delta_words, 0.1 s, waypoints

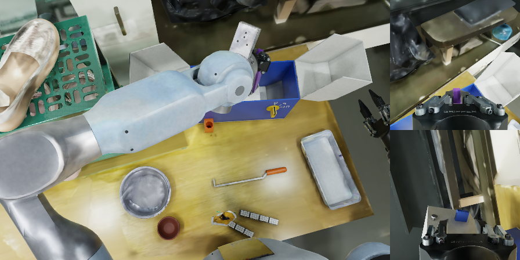R 508 947 369, -32 14 94, -17 96 -20, 50. L 162 772 423, 37 73 57, 89 -9 -45, 14. Camera 1178, 0 96 27, 100 0 0

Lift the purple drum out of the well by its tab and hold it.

R right 1 away 1 tipaway 0 open 1 L right 7 up 4 near 11 tipnear 2 ccw 5 tipright 6 close 14
